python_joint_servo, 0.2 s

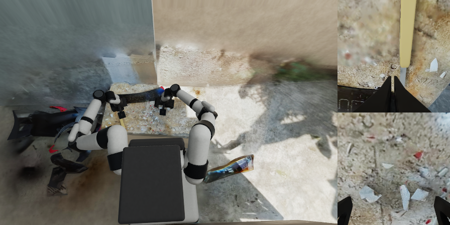R joints -42 18 -54 -71 -55 -42 -71, 465 -31 28, 0 0 -100, 13 99 0, 89. L joints -18 55 -17 -104 -40 -55 -85, 421 268 85, 0 3 -100, -33 94 3, 3. Camera -180 -23 1201, 46 -3 -89, -4 -100 1
right.servo_j([-0.741, 0.315, -0.937, -1.246, -0.966, -0.728, -1.231])
right.gripper.move(0.089)
left.servo_j([-0.317, 0.958, -0.304, -1.809, -0.706, -0.954, -1.489])
left.gripper.move(0.003)

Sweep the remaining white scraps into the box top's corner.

right.servo_j([-0.734, 0.284, -0.923, -1.195, -1.020, -0.778, -1.197])
right.gripper.move(0.090)
left.gripper.move(0.004)
